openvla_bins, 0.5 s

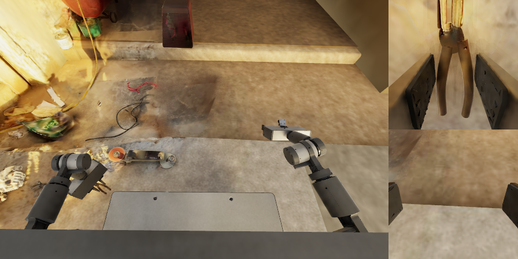R 386 -9 816, 1 -21 98, 100 1 0, 86. L -471 283 830, -1 56 83, 46 -73 50, 31. Base. Camera 895, 0 -56 -83

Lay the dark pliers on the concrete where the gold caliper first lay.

128 128 128 128 128 128 255 127 136 137 128 128 128 0 128 128 128
